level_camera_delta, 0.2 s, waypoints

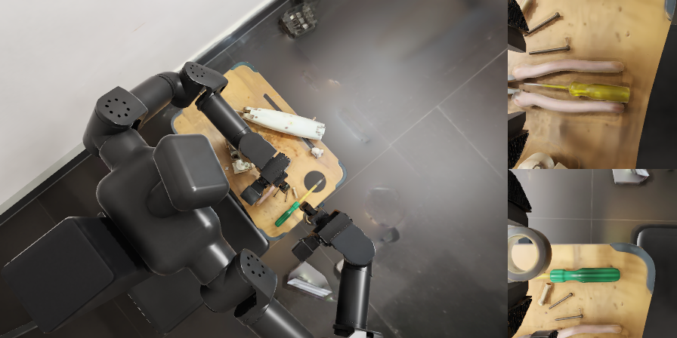R 195 1341 6, -11 99 13, -66 -17 73, 56. L 71 1416 139, 3 100 -3, -74 4 67, 62. Camera 1460, 0 99 12, 100 0 0

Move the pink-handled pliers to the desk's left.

R500500500500500500484 L498501501500500500499
